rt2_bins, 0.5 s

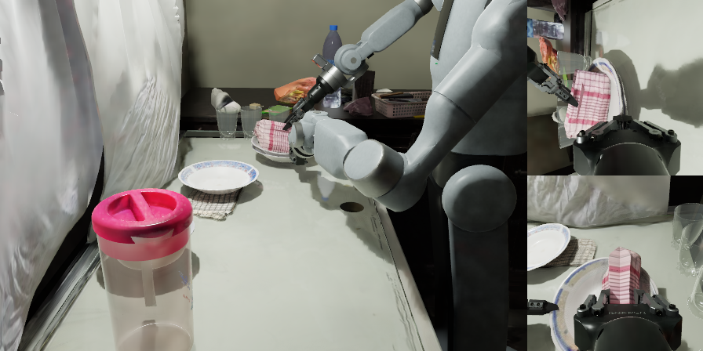R 434 -441 86, 68 22 -70, 17 -98 -14, 38. L 405 -308 41, 22 -84 -50, -13 48 -87, 3. Camera 359 1105 553, 8 -92 -38, -100 -9 0

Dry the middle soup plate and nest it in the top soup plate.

0 129 124 121 128 128 128 173 128 128 128 128 128 128 255
